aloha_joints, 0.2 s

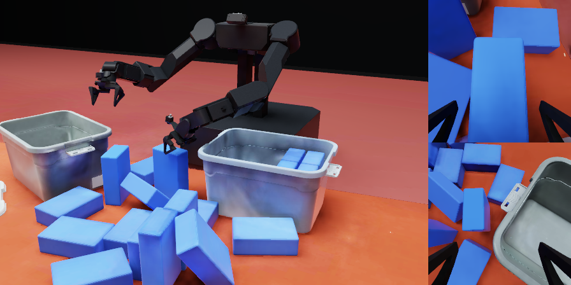R joints -33 43 6 -78 -48 18 73, 541 -423 401, 59 16 -79, 27 -96 0, 99. L joints 55 3 -56 34 17 -65 -26, 492 -98 233, -9 -58 -81, -99 16 0, 99. Camera 1909 852 879, -83 -44 -34, -47 88 0
[0.969, 0.052, -0.980, 0.596, 0.303, -1.142, -0.460, 0.99, -0.573, 0.749, 0.113, -1.353, -0.842, 0.321, 1.269, 0.99]

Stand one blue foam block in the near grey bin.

[0.967, 0.066, -1.008, 0.559, 0.258, -1.126, -0.401, 0.99, -0.573, 0.749, 0.113, -1.353, -0.842, 0.321, 1.269, 0.99]
